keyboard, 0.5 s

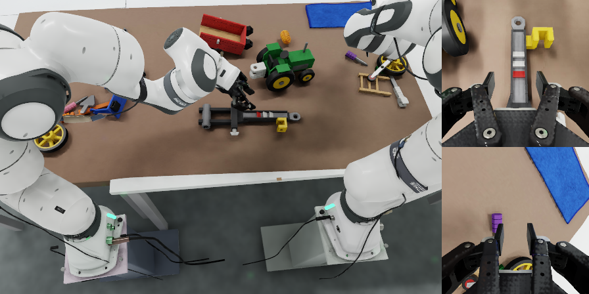R 506 790 841, 3 85 52, 55 -45 70, 33. L 102 811 573, 64 77 0, 0 0 -100, 57. Camera 914, 0 90 44, 100 0 0

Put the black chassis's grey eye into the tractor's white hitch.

L> d7 f47 s4
